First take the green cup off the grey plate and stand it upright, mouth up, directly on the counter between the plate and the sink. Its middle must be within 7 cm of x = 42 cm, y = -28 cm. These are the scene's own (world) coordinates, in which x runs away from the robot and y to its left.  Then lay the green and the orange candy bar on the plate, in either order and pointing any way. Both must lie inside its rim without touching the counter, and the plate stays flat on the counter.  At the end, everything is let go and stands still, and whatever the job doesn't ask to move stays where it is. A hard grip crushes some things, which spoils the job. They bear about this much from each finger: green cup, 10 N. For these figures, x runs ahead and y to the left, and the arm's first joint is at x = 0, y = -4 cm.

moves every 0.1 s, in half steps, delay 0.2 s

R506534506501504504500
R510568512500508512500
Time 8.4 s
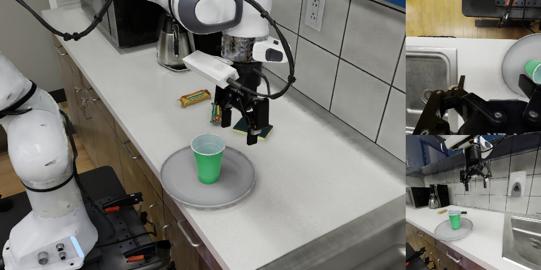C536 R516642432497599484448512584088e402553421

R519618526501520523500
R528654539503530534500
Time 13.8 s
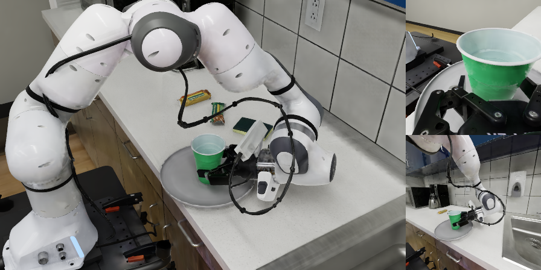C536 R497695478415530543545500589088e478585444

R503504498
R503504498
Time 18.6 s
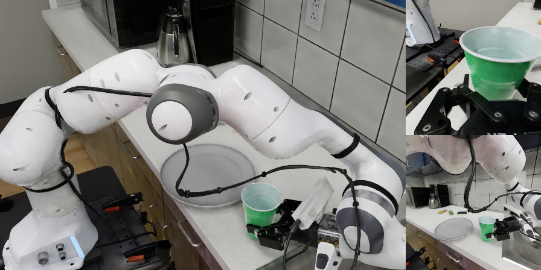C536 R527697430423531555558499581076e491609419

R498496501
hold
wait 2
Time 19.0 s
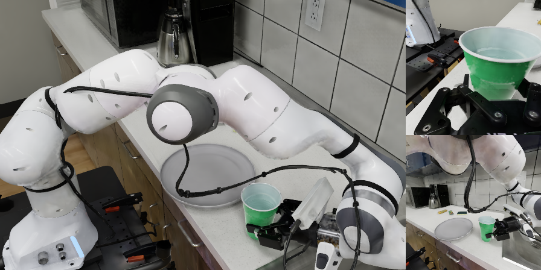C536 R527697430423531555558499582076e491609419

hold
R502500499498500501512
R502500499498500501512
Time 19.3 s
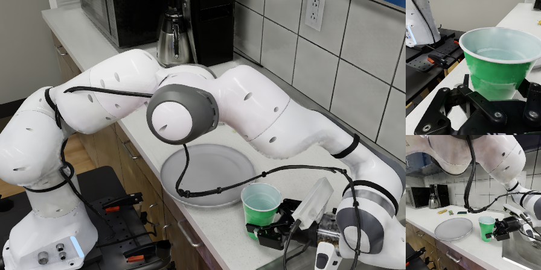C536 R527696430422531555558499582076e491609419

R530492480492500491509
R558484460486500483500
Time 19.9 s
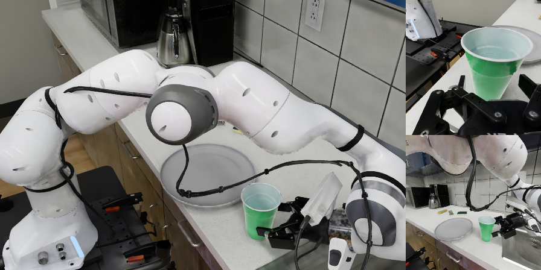C536 R532694427424538553556499583088e491609419

R577474531497450437500
R567476547499446439500
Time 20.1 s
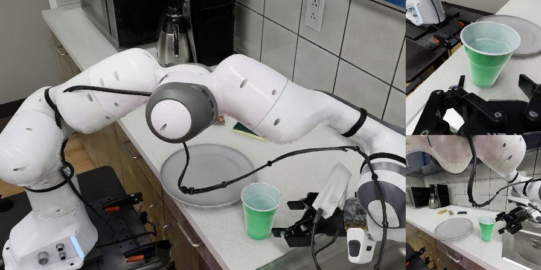C536 R541691423427552544549494587088e490608420

R549478571499446439500
R530480590501446440500
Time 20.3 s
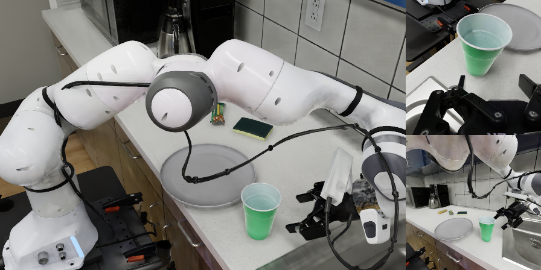C536 R547690424430561537540491591088e490605423

R495486625503450446500
R465490652504454452500
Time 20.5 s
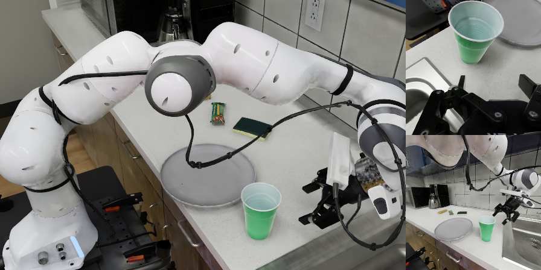C536 R554688431438574524522487597088e487599430

R433494665503462460500
R413498666503466465500
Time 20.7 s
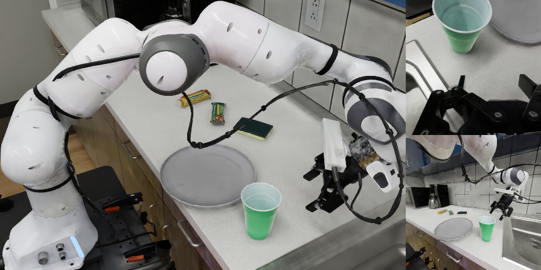C536 R558687440446582517508485599088e483591436

R398500659502472470500
R391500652501476473500
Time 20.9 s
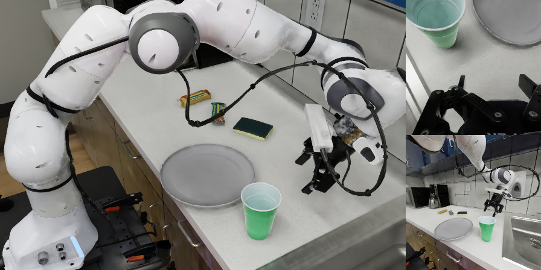C536 R556687454452587512496485599088e477584442

R390500646501482476500
R390500643502484477500
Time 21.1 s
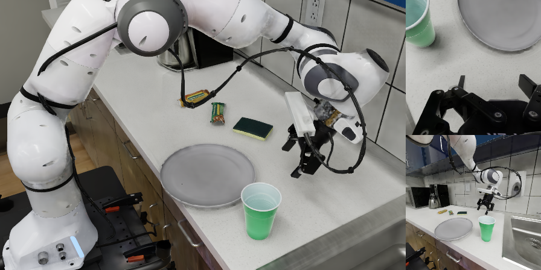C536 R552687465456590509489485598088e472579446

R393500641502486477500
R398500640501488476500
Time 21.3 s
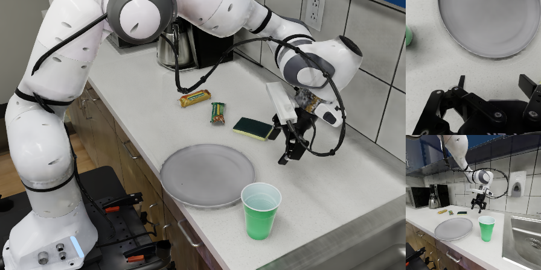C536 R544688481462592507481485597088e465573450

R400500639499488477500
R401500641499488477500
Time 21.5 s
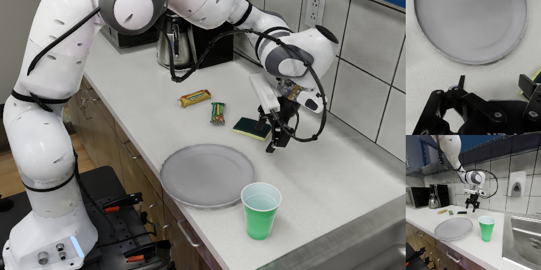C536 R537688493465594505476486596088e460570452

R403500641499488477500
R408500641499488477500
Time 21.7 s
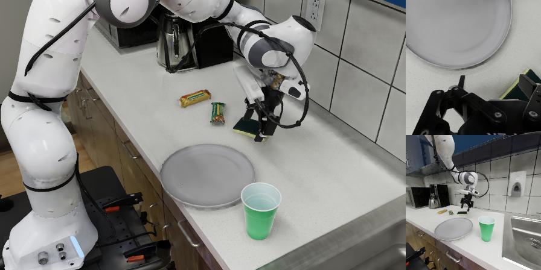C536 R530688505470595504471487595088e455568455

R411500639500486478500
R414502639502486477500
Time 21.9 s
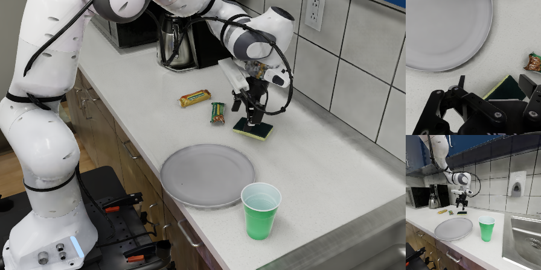C536 R523688518474597503467489594088e452567458

R418502642502488477500
R421504642502488477500
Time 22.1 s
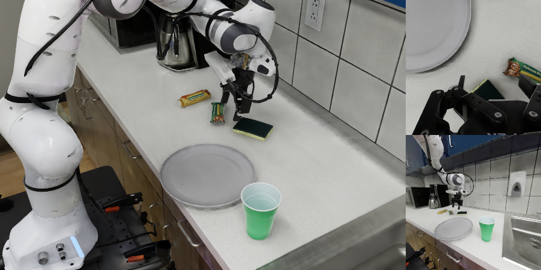C536 R518688527478597502464490593088e450567460

R424508647500488478500
R428512654500488478500
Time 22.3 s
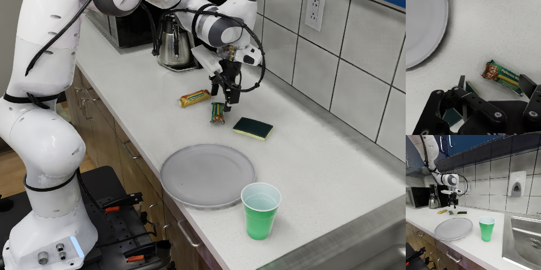C536 R509688541484599501458492591088e447567464

R437514653501488480500
R442516650502488482500
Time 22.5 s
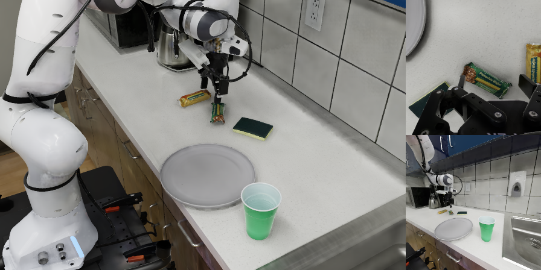C536 R502687552489599500454495589088e444568467

R462516618502492484500
R478516588502494489500
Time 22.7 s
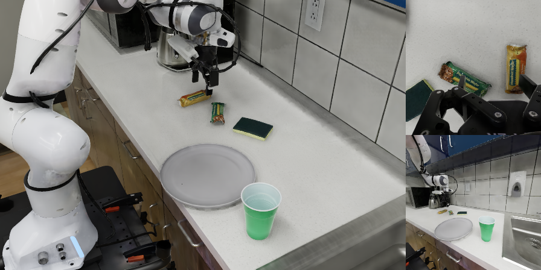C536 R496687563493600499451497587088e443570472

R494514557502498492500
R502510537
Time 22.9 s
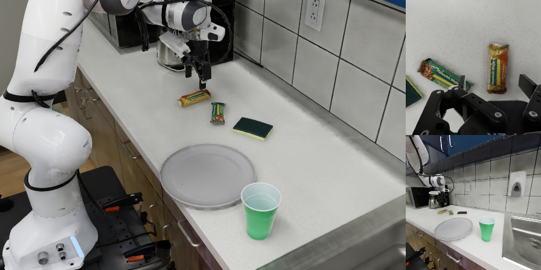C536 R492688572497600499448499585088e442572476

R504508521
R503506512
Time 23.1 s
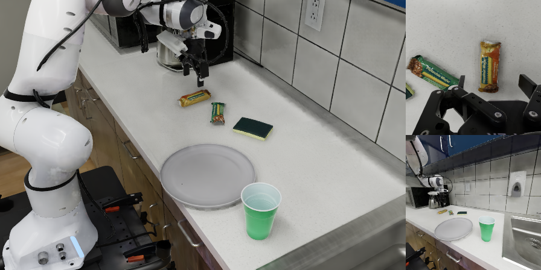C536 R491689576498600500447499585088e442574479

R499504506
R499504503
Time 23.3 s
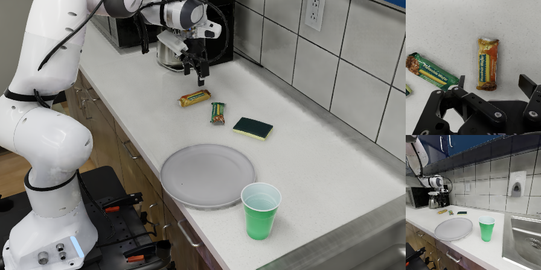C536 R491689578499600500447499585088e442575480

R498504501
R498504501
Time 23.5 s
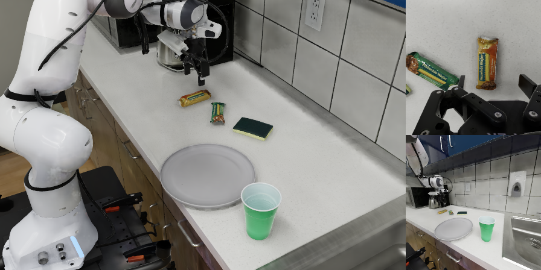C536 R492689578499600500447499585088e442575480

R498504501
hold
